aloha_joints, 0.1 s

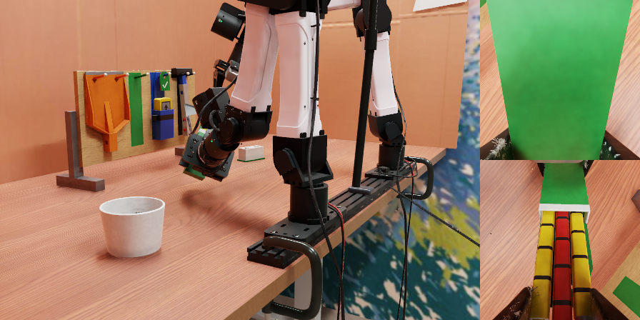R joints 38 100 92 -56 -3 -97, 341 11 195, 32 31 -90, 64 62 44, 39. L joints -14 91 15 47 18 39, 332 120 58, 74 -48 -46, -66 -62 -42, 48. Camera -320 965 277, 53 -83 -19, -84 -54 0
[-0.239, 1.597, 0.261, 0.825, 0.309, 0.677, 0.49, 0.656, 1.744, 1.608, -0.969, -0.056, -1.689, 0.40]

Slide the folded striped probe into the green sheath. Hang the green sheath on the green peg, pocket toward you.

[-0.232, 1.596, 0.262, 0.825, 0.308, 0.677, 0.36, 0.694, 1.779, 1.576, -0.896, -0.036, -1.643, 0.29]
